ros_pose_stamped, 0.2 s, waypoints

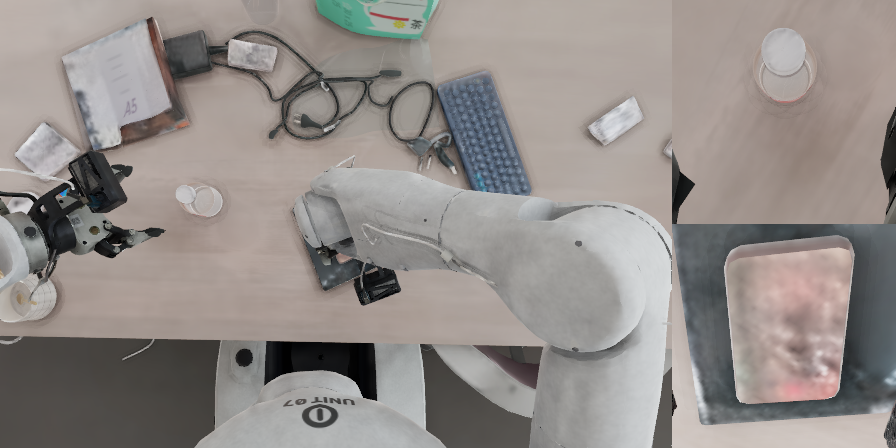R 298 -52 94, -18 -13 -98, -37 93 -6, 96. L 354 262 251, 36 -61 -71, -87 -50 -1, 84. Camera 301 1 951, 3 -3 -100, 0 -100 3
right_pose: {position: {x: 0.2980, y: -0.0521, z: 0.0935}, orientation: {x: 0.183, y: -0.977, z: 0.048, w: 0.101}}
right_gripper: {position: 0.0963}
left_pose: {position: {x: 0.3538, y: 0.2618, z: 0.2507}, orientation: {x: 0.801, y: -0.463, z: 0.331, w: 0.188}}
left_gripper: {position: 0.0841}

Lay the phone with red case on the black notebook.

right_pose: {position: {x: 0.2753, y: -0.0587, z: 0.1416}, orientation: {x: 0.188, y: -0.976, z: 0.047, w: 0.097}}
left_pose: {position: {x: 0.3539, y: 0.2619, z: 0.2509}, orientation: {x: 0.800, y: -0.463, z: 0.332, w: 0.192}}
left_gripper: {position: 0.0852}
